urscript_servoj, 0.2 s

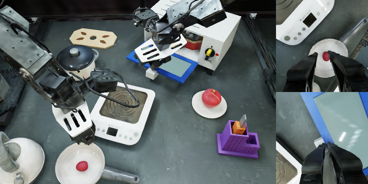R joints -5 16 16 -23 46 69, 86 -32 55, 29 20 -93, 52 -85 -2, 3. L joints -28 3 29 4 43 -63, -169 132 80, -8 -24 -97, -84 -51 19, 18. Camera -425 2 559, 63 2 -77, 1 -100 -2
servoj([-0.0813, 0.2862, 0.2857, -0.3953, 0.7954, 1.2081]) # right
rq_move(244) # right
servoj([-0.4806, 0.0509, 0.4982, 0.0701, 0.7569, -1.1025]) # left
rq_move(183) # left

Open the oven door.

servoj([-0.0718, 0.3054, 0.2907, -0.4089, 0.7863, 1.2254]) # right
rq_move(247) # right
servoj([-0.4580, 0.0885, 0.4263, 0.1289, 0.7326, -1.0684]) # left
rq_move(102) # left
